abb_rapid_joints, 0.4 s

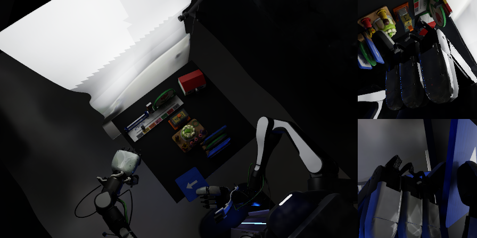R joints -51 -116 46 88 73 22, 216 146 34, 97 25 6, 0 -24 97, 6, tips 40 87 64, 43 55 69, 23 74 5, 38 72 -9, 49 71 -26. L joints 11 -46 90 103 -58 -30, 440 272 161, -48 -39 -79, 63 -78 1, 36, tips 34 -103 75, 34 -41 77, 17 -76 7, 31 -76 -4, 42 -79 -24. Camera 215 248 1392, 21 -19 -96, -68 -74 0
T_ROB_R: MoveAbsJ [-51.3,-116.0,46.3,87.6,72.6,22.2], vmax, fine, tool0;
T_ROB_R: g_MoveTo 6.0;
T_ROB_R: Set_thumb [40.4,87.3,64.5];
T_ROB_R: Set_index [42.7,55.3,69.1];
T_ROB_R: Set_middle [23.1,74.3,4.5];
T_ROB_R: Set_ring [38.1,71.8,-9.5];
T_ROB_R: Set_little [49.4,70.5,-26.0];
T_ROB_L: MoveAbsJ [10.7,-46.0,90.5,102.6,-58.5,-29.6], vmax, fine, tool0;
T_ROB_L: g_MoveTo 35.9;
T_ROB_L: Set_thumb [33.5,-103.3,74.9];
T_ROB_L: Set_index [34.2,-41.0,76.8];
T_ROB_L: Set_middle [17.2,-76.4,7.5];
T_ROB_L: Set_ring [31.0,-75.6,-3.7];
T_ROB_L: Set_little [42.3,-79.5,-24.2];

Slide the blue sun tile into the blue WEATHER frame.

T_ROB_R: MoveAbsJ [-54.2,-109.5,44.4,69.3,64.0,41.1], vmax, fine, tool0;
T_ROB_R: g_MoveTo 0.0;
T_ROB_R: Set_thumb [40.4,87.4,64.5];
T_ROB_R: Set_index [42.7,55.2,69.1];
T_ROB_L: g_MoveTo 40.3;
T_ROB_L: Set_thumb [33.0,-103.2,75.2];
T_ROB_L: Set_index [34.2,-41.8,76.6];
T_ROB_L: Set_middle [17.1,-76.4,7.4];
T_ROB_L: Set_little [42.2,-79.5,-24.2];
